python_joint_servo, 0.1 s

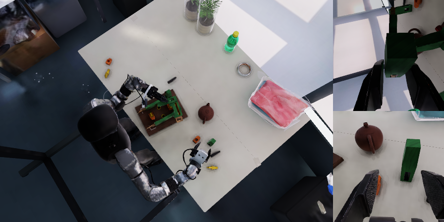R joints 1 -69 9 11 64 2 26, 328 -300 87, 88 30 -37, 31 -95 -2, 56. L joints -35 9 15 5 43 -70 -61, 306 -5 172, 36 -91 -19, 9 24 -97, 26. Camera 107 -282 1257, 15 21 -97, 79 -61 -1
right.servo_j([0.021, -1.198, 0.156, 0.196, 1.112, 0.037, 0.458])
right.gripper.move(0.056)
left.servo_j([-0.614, 0.150, 0.254, 0.094, 0.752, -1.228, -1.068])
left.gripper.move(0.026)

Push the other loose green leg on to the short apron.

right.servo_j([-0.100, -1.098, 0.221, 0.289, 1.056, 0.060, 0.331])
left.gripper.move(0.000)
